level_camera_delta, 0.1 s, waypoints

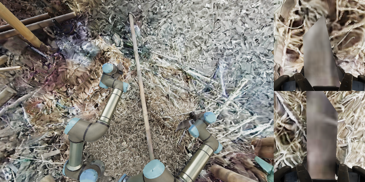R 476 1226 19, -2 100 -4, -39 3 92, 55. L -182 1251 489, 12 95 30, -90 -2 44, 68. Camera 1327, 0 97 22, 100 0 0

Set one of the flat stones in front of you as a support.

R500502499500500500524 L500502500500499500519
